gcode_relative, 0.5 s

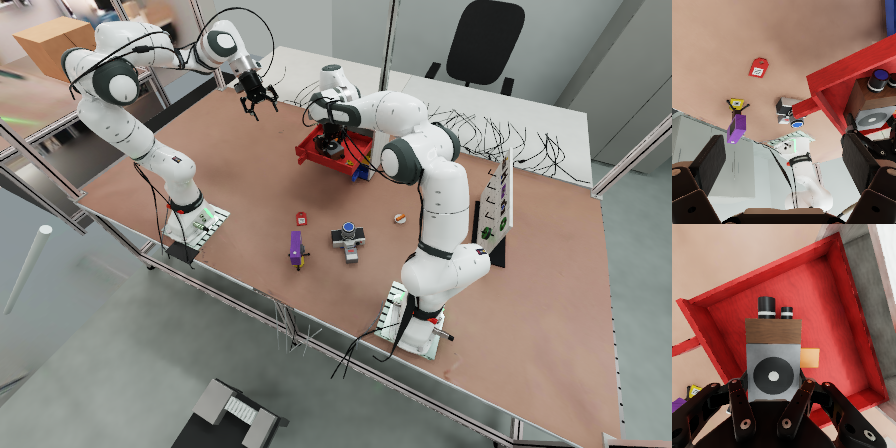R 431 36 252, 0 0 -100, 88 -47 0, 73. L 376 306 374, -24 -56 -79, 83 -54 13, 88. Camera -466 -403 1069, 53 25 -81, 43 -90 0

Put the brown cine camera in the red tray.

T1 G91 G1 X-0.8 Y-0.9 Z-0.1 A0.0 B0.3 C-0.6 S87.8
T2 G91 G1 X-0.8 Y-0.1 Z0.1
